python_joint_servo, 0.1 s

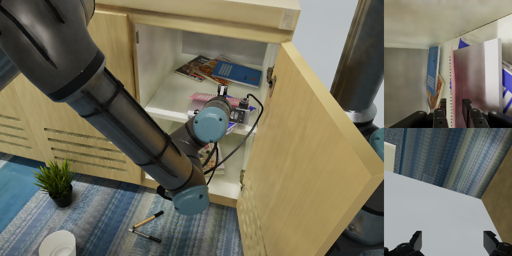R joints 15 -99 91 -91 -64 -71, 364 -852 870, 47 -2 -88, 2 100 -1, 88. L joints 3 -39 96 -190 -31 228, 400 -217 517, 87 -31 -38, -36 13 -92, 26. Camera -326 -4 1006, 77 -13 -63, -11 -99 6
right.servo_j([0.269, -1.730, 1.584, -1.593, -1.112, -1.239])
right.gripper.move(0.088)
left.servo_j([0.054, -0.681, 1.671, -3.311, -0.549, 3.971])
left.gripper.move(0.026)

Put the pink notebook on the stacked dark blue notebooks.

left.servo_j([0.054, -0.682, 1.673, -3.319, -0.549, 3.972])
